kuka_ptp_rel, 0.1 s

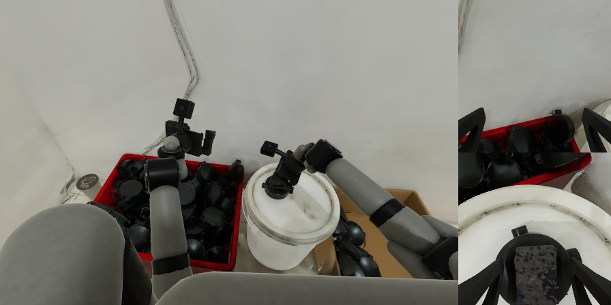R joints -12 26 -29 -105 -26 52 -61, 535 -84 370, 18 38 -91, 90 -43 1, 61. L joints 21 -6 3 -137 -24 42 -42, 580 161 527, 89 -33 -32, -35 -94 1, 89. Torso joints 221. Base. Camera 66 62 951, 71 1 -70, 3 -100 1

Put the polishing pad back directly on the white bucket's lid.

R: GRIP(64.6)
L: GRIP(90.0)
